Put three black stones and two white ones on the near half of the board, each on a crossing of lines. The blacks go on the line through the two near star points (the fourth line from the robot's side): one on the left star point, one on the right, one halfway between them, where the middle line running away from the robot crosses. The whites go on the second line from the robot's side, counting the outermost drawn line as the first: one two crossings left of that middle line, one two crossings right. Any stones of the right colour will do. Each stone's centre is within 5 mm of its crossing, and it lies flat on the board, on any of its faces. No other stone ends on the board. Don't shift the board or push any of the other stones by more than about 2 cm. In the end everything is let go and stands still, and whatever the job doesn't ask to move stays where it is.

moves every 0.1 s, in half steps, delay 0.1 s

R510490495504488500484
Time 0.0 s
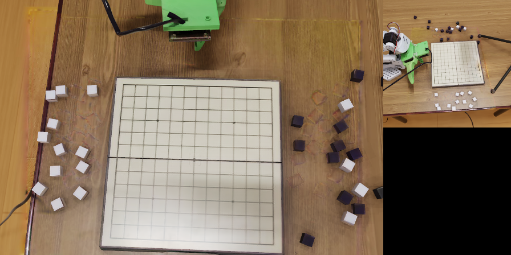C576 R494598297495591460600507504114

R521478490506476501484
R539478486510468497473
R549482483510464495482
R555490487512462497473
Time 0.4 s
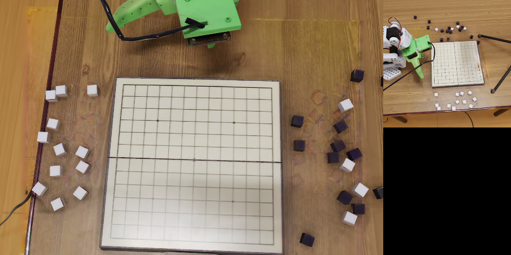C576 R500595296503594467597505523085

R559494490512462497482
R560496494512464499474
R558498498510464501482
R558498496510464503473
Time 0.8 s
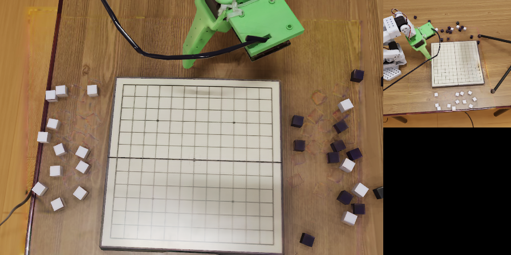C576 R511595294511597478589501546054

R558500494511464505482
R560500492509464505473
R560498492507464507482
R558498492507464507489
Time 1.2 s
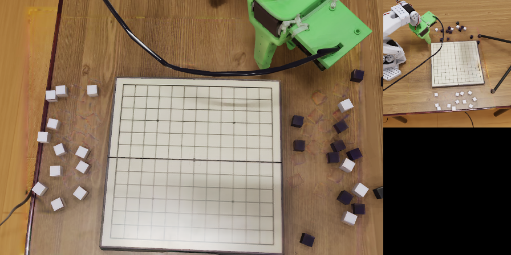C576 R523595292511599488576500565022

R557500490507464507500
R558502492507462509500
R558504494507462509500
R534504499505474508500
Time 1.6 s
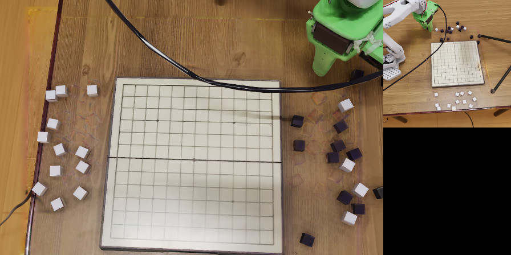C576 R534595290508599493560500580020

R526510499505478506500
R532512499505476506500
R532514501505476506500
R518508500502482504500
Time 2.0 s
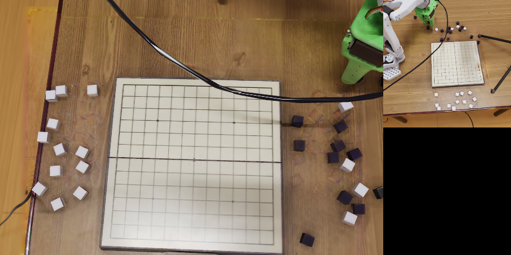C576 R540597289505600497550500587020

R512510503502482504500
R513512505502480504500
R513512505502480504500
R512512503502482504500
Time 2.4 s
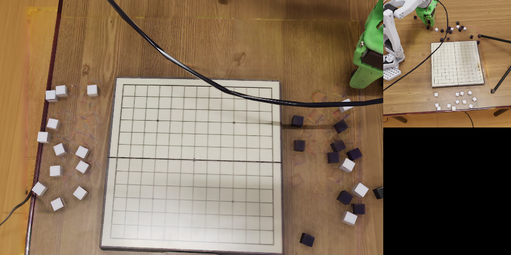C576 R541599289502600499541500591020

R512512503502482504500
R510508503502486502500
R504502502500492500500
R498498500500496500500
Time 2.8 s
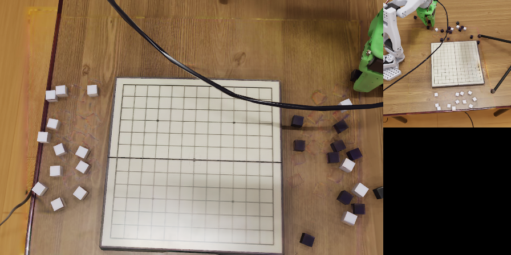C576 R543601289501600500536499593020

hold
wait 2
R502500502500494500500
R502498502
hold
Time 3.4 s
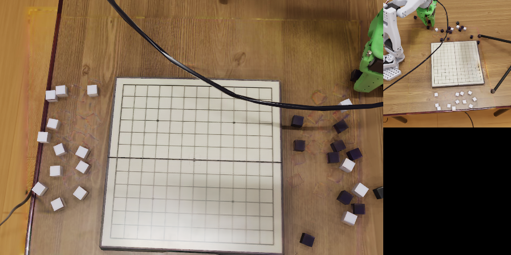C576 R543601289501600500535499594020

hold
R501512506
R501524512
R501526510
R502522504
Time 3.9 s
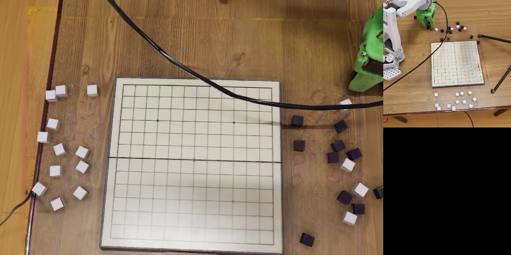C576 R542604290501600501534499594020

R502518502
R500514504
R500508502500498500480
R500506502500498500480
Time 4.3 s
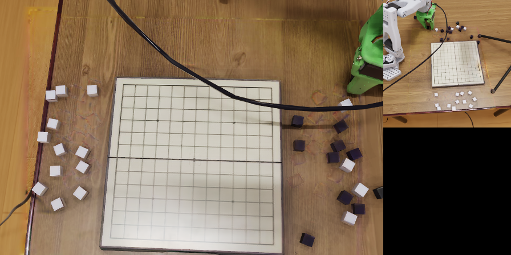C576 R542606290501600501534499594010

R500504504500500502490
R502502502500500502491
R500488502500500500491
R498476502
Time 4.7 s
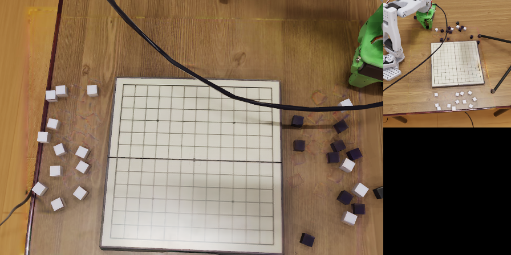C576 R542606290500600501534499594010

R487456495500498500491
R481442488
R464454477498496496491
R449466469
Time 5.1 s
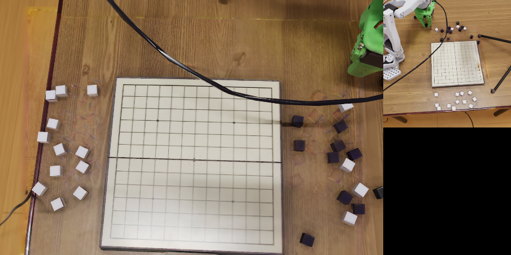C576 R538597288500600501530499595010

R460480478
R454492480500498500491
R439498476
R452498479
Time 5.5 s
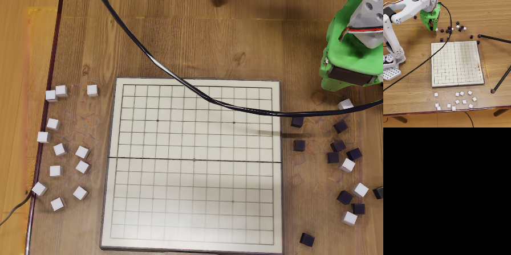C576 R527595283500600501528499596010

R454498478498500498491
R441500472
R454500478
R460506482498500500491
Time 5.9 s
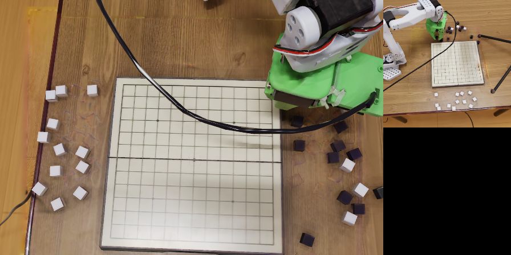C576 R517595279500600502529498596010

R460510480
R462512482
R471510487
R479514492502500500491
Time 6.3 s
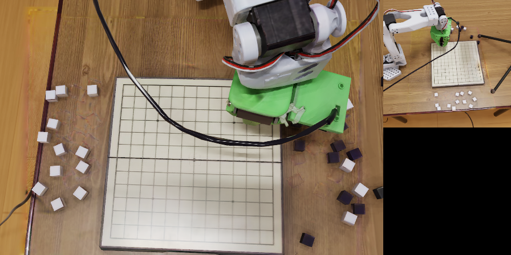C576 R510596276501600500527500596010

R486520497
R488520499
R490516499
R490514499
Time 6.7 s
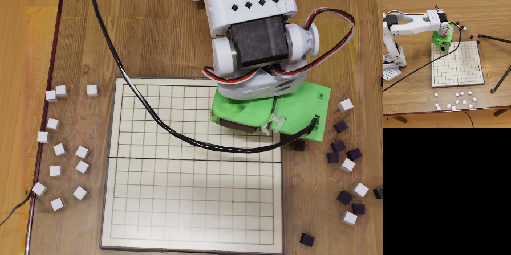C576 R508599275500600500527499596010

R492514499
R498504498502498500491
R506496497498496500491
R504496498
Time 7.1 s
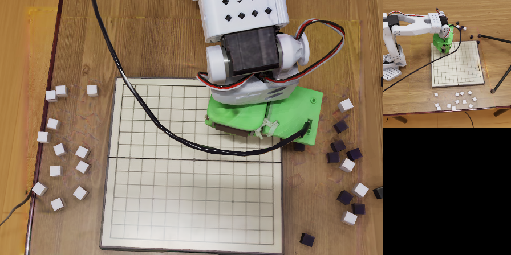C576 R507601275500600501526499596010

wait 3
R498504496
R496510496
R498512498
R500510500
R498508504502500500514
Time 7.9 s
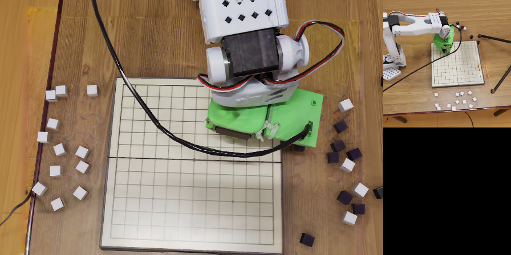C576 R507601274501600499526501597009

R498506504502502500511
R498502502500500500508
R500502504
R502488502
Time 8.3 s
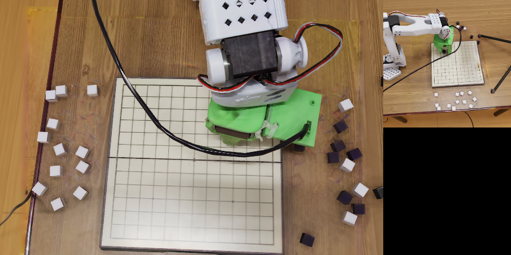C576 R507602275500600500526499597019

R506474499
R523470492500498500500
R543472484498496498500
R555484485498494500500
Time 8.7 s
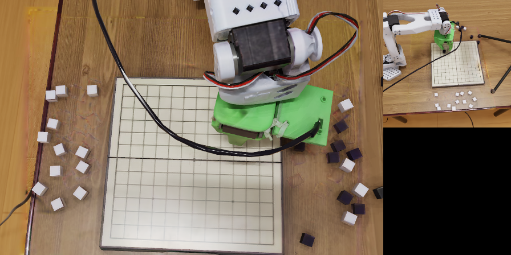C576 R511596273501600498524502597019

R555498487502492500500
R532502495
R526508495502496500500
R531512493502494500500
